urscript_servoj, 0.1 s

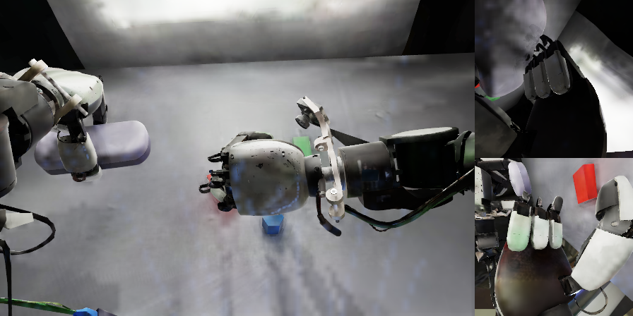R joints -36 -76 67 -64 39 -73, 413 38 83, 51 27 -81, 20 -96 -20, 63, tips 15 110 83, 16 23 89, 22 76 16, 40 75 8, 57 72 -1. L joints 27 -48 48 -98 -44 153, 439 268 116, 2 -37 -93, 99 10 -2, 66, tips 31 -114 76, 33 -21 79, 18 -74 12, 32 -73 -2, 46 -74 -15. Camera 162 31 483, 57 4 -82, -1 -100 -5
servoj([-0.6312, -1.3343, 1.1760, -1.1236, 0.6762, -1.2785]) # right
rq_move(87) # right
set_thumb([0.015, 0.110, 0.083]) # right
set_index([0.016, 0.023, 0.089]) # right
set_middle([0.022, 0.076, 0.016]) # right
set_ring([0.040, 0.075, 0.008]) # right
set_little([0.057, 0.072, -0.001]) # right
servoj([0.4748, -0.8367, 0.8389, -1.7094, -0.7759, 2.6782]) # left
rq_move(77) # left
set_thumb([0.031, -0.114, 0.076]) # left
set_index([0.033, -0.021, 0.079]) # left
set_middle([0.018, -0.074, 0.012]) # left
set_ring([0.032, -0.073, -0.002]) # left
set_little([0.046, -0.074, -0.015]) # left

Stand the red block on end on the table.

servoj([-0.6026, -1.3916, 1.2035, -1.2968, 0.6374, -1.2834]) # right
rq_move(96) # right
set_thumb([0.015, 0.111, 0.083]) # right
servoj([0.4733, -0.8301, 0.8383, -1.7040, -0.7734, 2.6729]) # left
rq_move(195) # left
